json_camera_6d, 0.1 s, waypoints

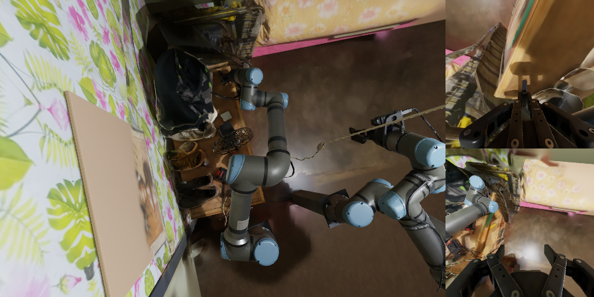R 537 -89 1003, -17 -36 92, 94 -35 4, 88. L 10 -398 1429, -44 -21 87, -74 64 -22, 15. Camera 1419, 0 -10 -99
{"right": {"position": [0.537, -0.089, 1.003], "rotation": [-0.307, -0.866, -0.394, 0.937, -0.348, 0.035], "gripper": 0.088}, "left": {"position": [0.010, -0.398, 1.429], "rotation": [0.507, 0.742, 0.438, -0.738, 0.636, -0.223], "gripper": 0.015}}

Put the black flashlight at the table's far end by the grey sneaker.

{"right": {"position": [0.537, -0.089, 1.003], "rotation": [-0.307, -0.866, -0.394, 0.937, -0.348, 0.035], "gripper": 0.088}, "left": {"position": [0.008, -0.399, 1.446], "rotation": [0.506, 0.742, 0.440, -0.738, 0.637, -0.225], "gripper": 0.000}}
